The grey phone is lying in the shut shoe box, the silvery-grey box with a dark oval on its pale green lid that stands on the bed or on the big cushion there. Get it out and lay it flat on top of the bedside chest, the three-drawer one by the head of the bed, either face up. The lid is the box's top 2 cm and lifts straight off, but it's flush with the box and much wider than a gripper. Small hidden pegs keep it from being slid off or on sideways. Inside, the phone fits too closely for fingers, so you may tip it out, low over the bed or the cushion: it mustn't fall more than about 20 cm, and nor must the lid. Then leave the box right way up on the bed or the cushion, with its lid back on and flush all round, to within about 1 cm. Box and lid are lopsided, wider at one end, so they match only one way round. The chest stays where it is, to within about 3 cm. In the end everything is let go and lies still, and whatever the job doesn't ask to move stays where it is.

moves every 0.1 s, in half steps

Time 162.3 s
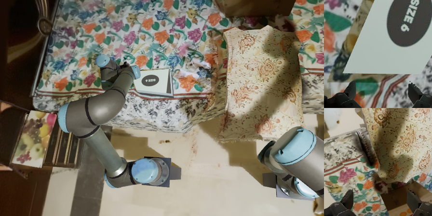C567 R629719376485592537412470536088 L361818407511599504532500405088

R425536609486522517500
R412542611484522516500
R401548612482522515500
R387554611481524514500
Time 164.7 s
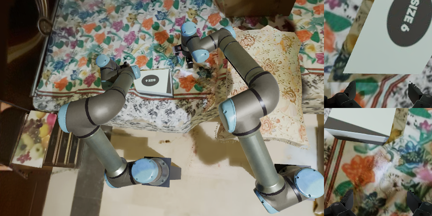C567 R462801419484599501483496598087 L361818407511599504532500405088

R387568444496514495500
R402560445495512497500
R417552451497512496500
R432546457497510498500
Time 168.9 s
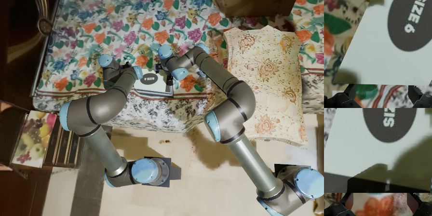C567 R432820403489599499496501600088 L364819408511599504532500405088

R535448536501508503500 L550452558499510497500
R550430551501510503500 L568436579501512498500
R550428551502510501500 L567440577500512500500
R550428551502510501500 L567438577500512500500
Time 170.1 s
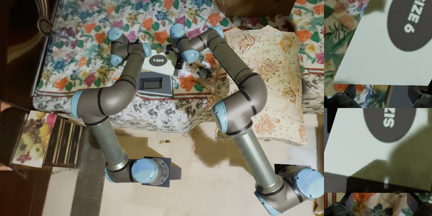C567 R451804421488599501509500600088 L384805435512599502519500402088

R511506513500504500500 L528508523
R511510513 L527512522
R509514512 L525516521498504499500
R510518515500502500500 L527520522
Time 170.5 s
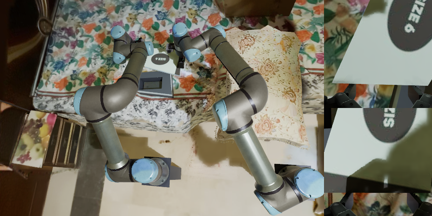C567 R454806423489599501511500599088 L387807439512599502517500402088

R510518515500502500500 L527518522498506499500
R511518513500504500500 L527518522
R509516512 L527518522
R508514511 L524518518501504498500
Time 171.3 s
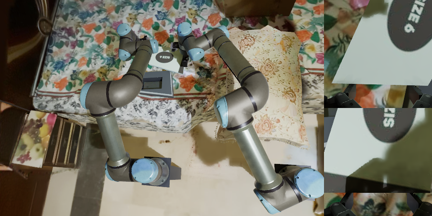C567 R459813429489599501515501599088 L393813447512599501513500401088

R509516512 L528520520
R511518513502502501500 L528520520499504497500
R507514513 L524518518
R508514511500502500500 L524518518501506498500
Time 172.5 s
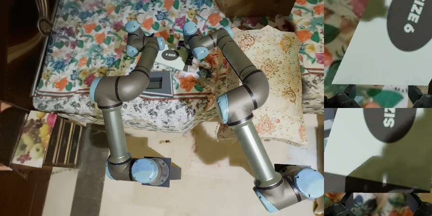C567 R466822435491600501520501598088 L401823456513599500508499400088

R500530504500502500500 L515532506
R500530504 L517532507499502497500
R500528504 L517532507
R499528506 L515534506
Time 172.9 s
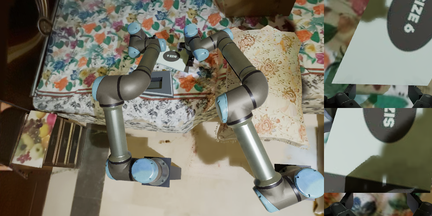C567 R467828436491600501521501598088 L402830458513599500507499400088

R500526504 L514530503
R500526504 L516528504
R500526504 L516530504
R500530504 L515532506499502497500
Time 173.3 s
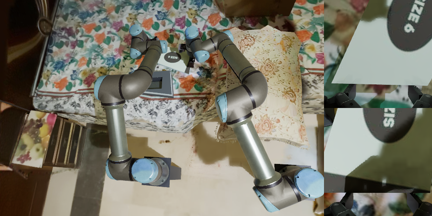C567 R468833437491600501521501598088 L403835458514599500507499400088

R499528506 L515532506
R501528507500500500500 L517532507
R500528504 L515532506
R500524504 L515528506
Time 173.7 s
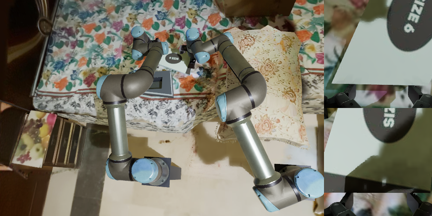C567 R469839437492600501521501598088 L403841459514599500507499400088

R499520502 L514522503
R497518501 L512518502
R497510501 L511510501
R498506499 L509506500
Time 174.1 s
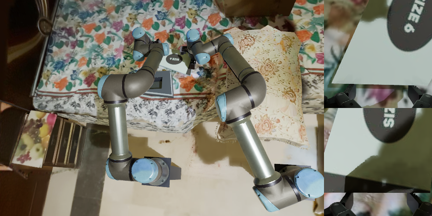C567 R469841438492600501521501598088 L404844460514599500507499400088

R505500496 L501500503
R510500494 L495500504
R515494494 L489500508
R513492501 L489502503
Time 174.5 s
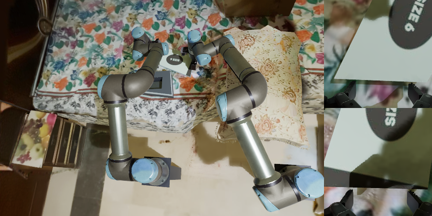C567 R470842436491600501521501598088 L403844460515599500507499400088

R514466499503500504460 L488476505501500503500
R514442499503500506460 L485448503502500505500
R513448498503500506461 L486452504502500505500
R505474503503500504477 L494472503
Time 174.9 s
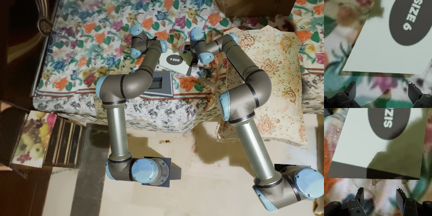C567 R472836436489599502521501598052 L401838461512599500507499400088

R503494504502500501492 L500496500
R503494504
R503494504
R501494503
R501494503
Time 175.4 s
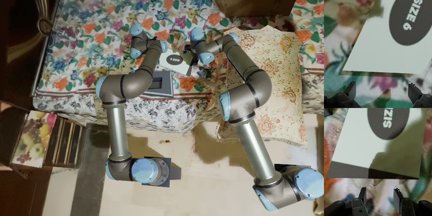C567 R472835436488599502521500598048 L401838461512599500507499400088

R502496501
hold
hold
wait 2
L506470473502518501500
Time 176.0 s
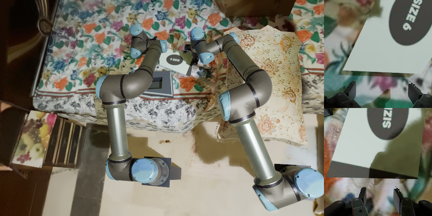C567 R473835436488599503521500598048 L401838461512599500507499400088

L513438448503534502500
L518414427503546502500
L517414429503544502500
L516416426503544504500
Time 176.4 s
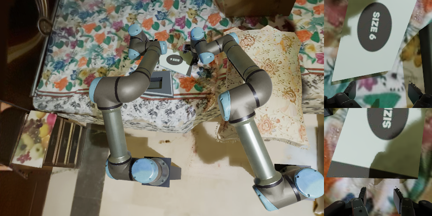C567 R473835436488599503521500598048 L403825450511599499483501401088

L516414426503544504500
L512446454501528503500
L505478482500512500500
L501502503
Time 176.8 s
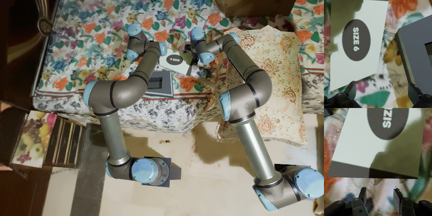C567 R473835436488599503521500598048 L405814441509600498464502407088

hold
L500504500
L500504500
hold
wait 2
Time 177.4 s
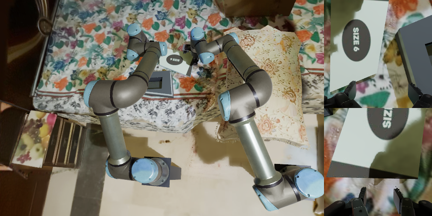C567 R473835436488599503521500598048 L405814441509600498464501407088

L501502498500502500500
L506504490502512501500
L515506477503524502500
L527506460503538502500
L535504453505550503500
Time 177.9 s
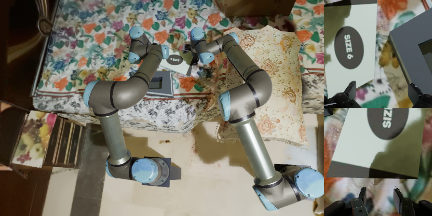C567 R473835436488599503521500598048 L408816437508600498450503414088

L538508444504558505500
L539510435506566506500
L538508427504568505500
L539508423504572505500
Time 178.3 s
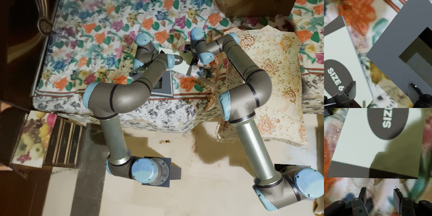C567 R473835436488599503521500598048 L415818425505600498419503441088

L536508424504570505500
L531510424504568505500
L525508427503562504500
L521508434503556504500
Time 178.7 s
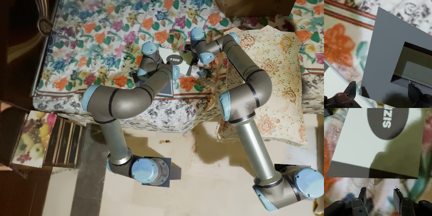C567 R473835436488599503521500598048 L420820413502600499403501474088

L515506444503548504500
L510504457503536502500
L506500473502522501500
L504498489500510500500
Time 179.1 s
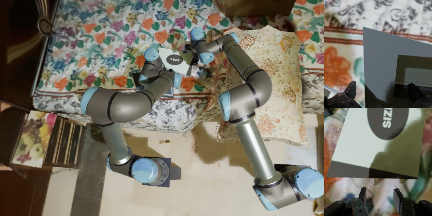C567 R473835436488599503521500598048 L422822404500600500400500499088

L502496497
hold
hold
hold
hold
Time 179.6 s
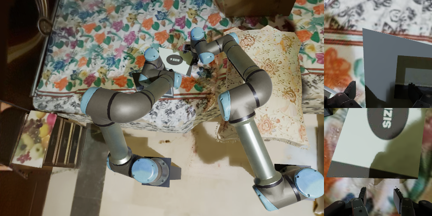C567 R473835436488599503521500598048 L422822404500600499400500500088

hold
hold
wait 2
L503522499
L503564499
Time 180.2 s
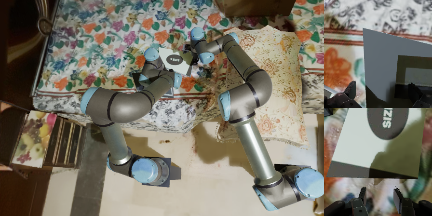C567 R473835436488599503521500598048 L422823404500600500400500500088

L504582497
L501558498
L501520498
L500504500
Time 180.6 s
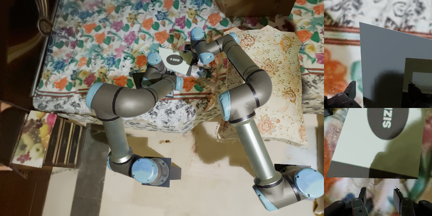C567 R473835436488599503521500598048 L423831404500600500400500500088

hold
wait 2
L500504500500500500460
L500504500500500500460
L500502500500500500460
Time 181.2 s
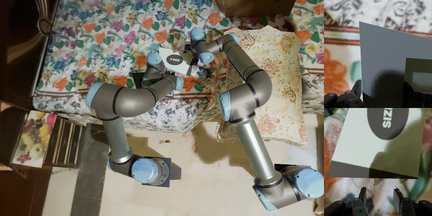C567 R473835436488599503521500598048 L423832404500600500400500500071

L500500500500500500460
L500498500500500500460
L500496500500500500460
L500496500500500500460
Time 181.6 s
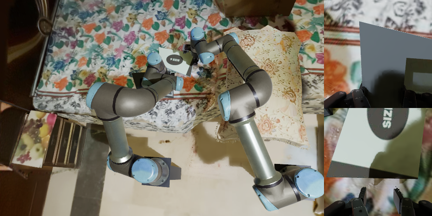C567 R473835436488599503521500598048 L423832404500600499400500500053

L500494500500500500460
L500476500
L499460502
L461438513501486489490
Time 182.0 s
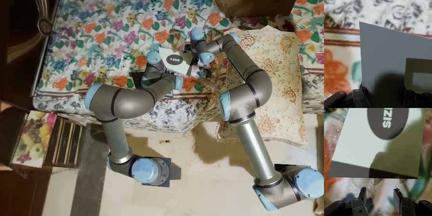C567 R473835436488599503521500598048 L422828404501600499400501500053

L422432525503474479490
L391424531503464470490
L393426532503466470490
L396426531505466471490
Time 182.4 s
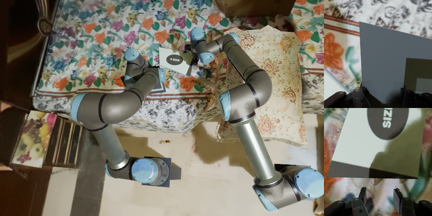C567 R473835436488599503521500598048 L405816408518598502404518480053

L396428531507466472490
L399430528509466471490
L399430528509466471490
L404432529511466472490
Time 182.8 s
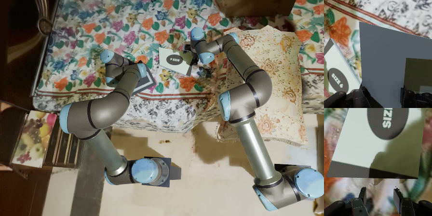C567 R473835436488599503521500598048 L387804413534593512415536462053

L406432530513466473490
L409436527515466474490
L409438527516466475490
L413444525516466475490
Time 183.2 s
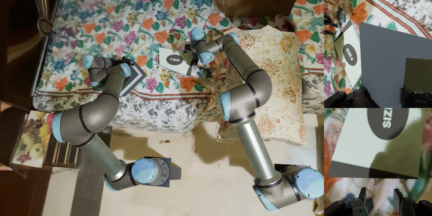C567 R473835436488599503521500598048 L370793418544585529432553449053

L415446526518466476490
L420448524520466477490
L423448523522466478490
L427452521522466478490
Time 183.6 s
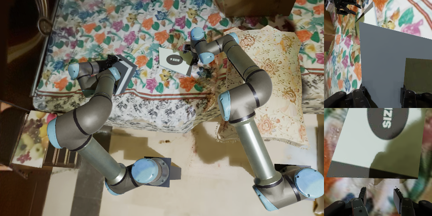C567 R473835436488599503521500598048 L356783423548573549452568444053

L430456518521466479490
L436460517522466480490
L438462516523466483490
L444466514525466484490
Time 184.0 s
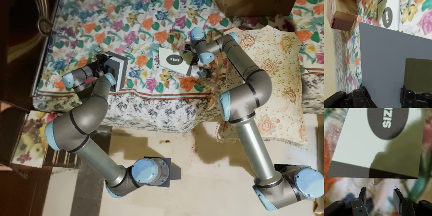C567 R473835436488599503521500598048 L344775426543559568473580447053

L447466514527466485490
L450468511529468484490
L450470511531470485490
L457474511533474486490
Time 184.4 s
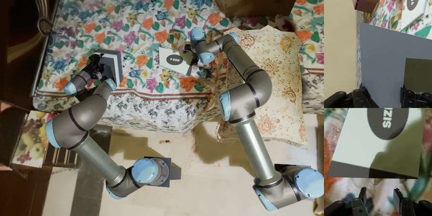C567 R473835436488599503521500598048 L336769429532541585490591460053

L463478509536478488490
L471482507539482487490
L476484505541484488490
L487498502528490491490
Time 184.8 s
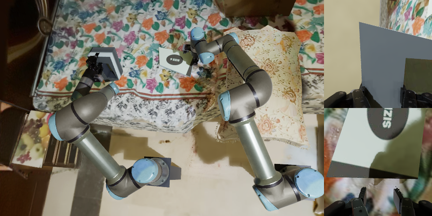C567 R473835436488599503521500598048 L331766430524518595501598482053

L493508501516496495490
L497516501507498499490
L498514499507498499490
L498512499507498499490
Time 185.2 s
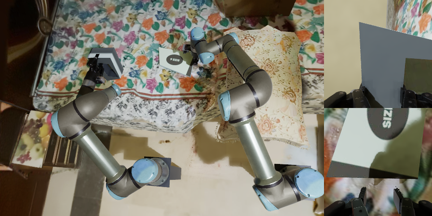C567 R473835436488599503521500598048 L330769430523511597503599488053

L500512500507500499490
L500510500507500499490
L498510499
L498506499505500498490
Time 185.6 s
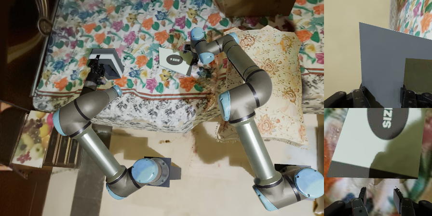C567 R473835436488599503521500598048 L331771430523508597503600491053

L500506500
L498506499505498498490
L498506499
L497506501
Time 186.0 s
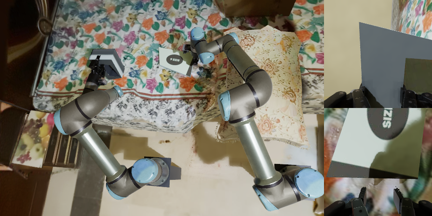C567 R473835436488599503521500598048 L330772430522505597504600494053

L500504500503500499490
L500504500
L500504500
L500504500504500500490
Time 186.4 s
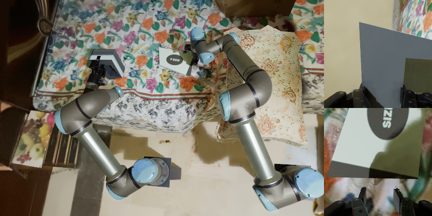C567 R473835436488599503521500598048 L330773430522504597505600495053

L500504500
L500504500
hold
L500498500518500496490
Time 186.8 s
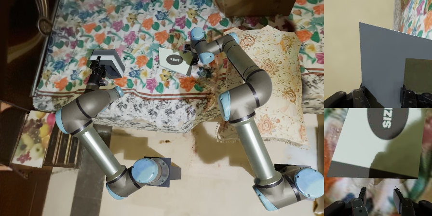C567 R473835436488599503521500598048 L330774430522502597505600497053

L500494500533500493490
L500494500544500490490
L500494500543500489490
L500496500527500492490
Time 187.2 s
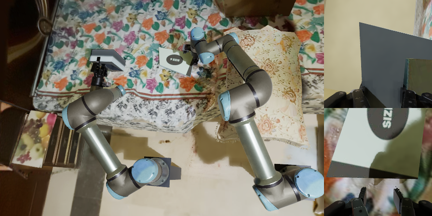C567 R473835436488599503521500598048 L330773430522477595511597522053

L500498500511500497490
L499500497
hold
L499496497
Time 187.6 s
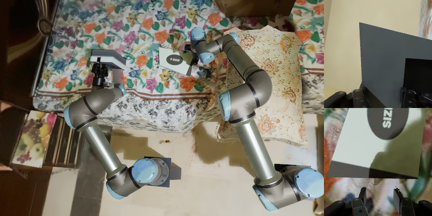C567 R473835436488599503521500598048 L331773430522475594511597523053

L498494499
L498496499
hold
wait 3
L507480529
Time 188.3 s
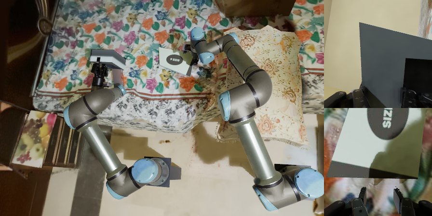C567 R473835436488599503521500598048 L330773431521475594511597524053

L514462556
L520446580
L520448580
L527456542485502506490
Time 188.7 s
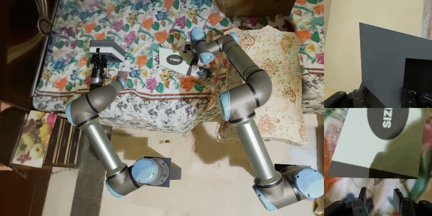C567 R473835436488599503521500598048 L333765442521474594511597524053

L537466503469504510490
L543472472456506512490
L543472472456506512490
L545474473458506513490
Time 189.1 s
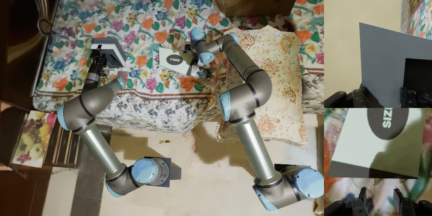C567 R473835436488599503521500598048 L339759440525497597505600501053

L545474473458506513490
L543474472456506512490
L543474472456506512490
L543474472456508512490
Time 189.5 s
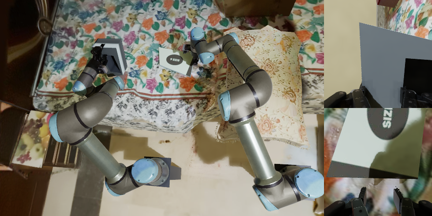C567 R473835436488599503521500598048 L347754434527529592495596471053

L543474472458508513490
L542474471458506513490
L543474469458506513490
L542474471456506512490
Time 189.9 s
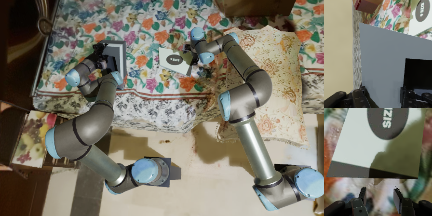C567 R473835436488599503521500598048 L355749429527554579486584447053

L543472472456506512490
L528482483473504508490
L513492493488502505490
hold
